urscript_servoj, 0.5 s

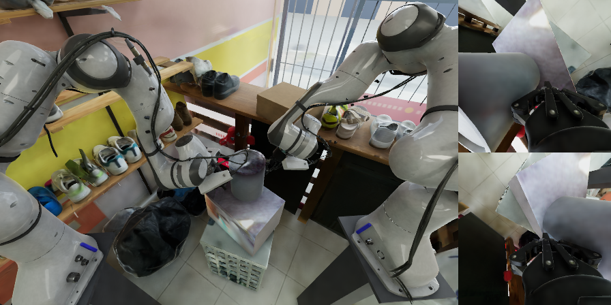R joints -16 54 42 -140 33 196 -39, 388 -201 -108, 4 43 -90, -28 87 40, 0. L joints -29 53 -28 -127 -30 198 -28, 318 8 -119, 8 -37 -93, -23 90 -38, 0. Camera -235 0 624, 73 -3 -69, -6 -100 -2
servoj([-0.2770, 0.9365, 0.7384, -2.4462, 0.5730, 3.4127, -0.6794]) # right
rq_move(255) # right
servoj([-0.5038, 0.9236, -0.4823, -2.2129, -0.5311, 3.4558, -0.4832]) # left
rq_move(255) # left

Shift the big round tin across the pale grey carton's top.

servoj([-0.2266, 0.9410, 0.7717, -2.4317, 0.5964, 3.4122, -0.6434]) # right
rq_move(254) # right
servoj([-0.4722, 0.9128, -0.5248, -2.2132, -0.5020, 3.4842, -0.4806]) # left
